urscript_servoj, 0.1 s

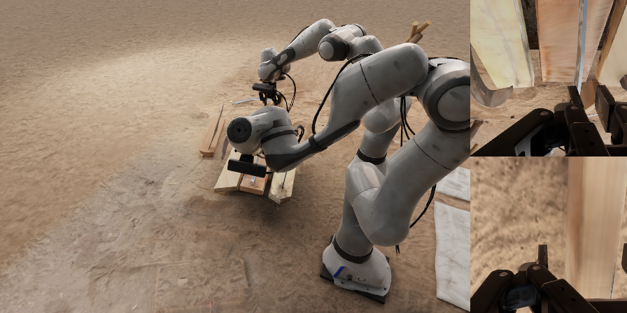R joints -20 38 -6 -97 2 128 73, 577 -533 55, -13 1 -99, 98 -14 -13, 62. L joints 26 -26 -26 -152 -61 116 120, 402 104 263, 10 -66 -74, 99 15 0, 18. Camera 110 861 943, 34 -67 -66, -89 -45 -1
servoj([-0.3430, 0.6582, -0.1084, -1.7009, 0.0365, 2.2288, 1.2700]) # right
rq_move(74) # right
servoj([0.4571, -0.4480, -0.4472, -2.6524, -1.0654, 2.0203, 2.0937]) # left
rq_move(202) # left

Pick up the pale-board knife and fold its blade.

servoj([-0.3453, 0.6580, -0.1065, -1.7037, 0.0423, 2.2360, 1.2653]) # right
rq_move(189) # right
rq_move(203) # left
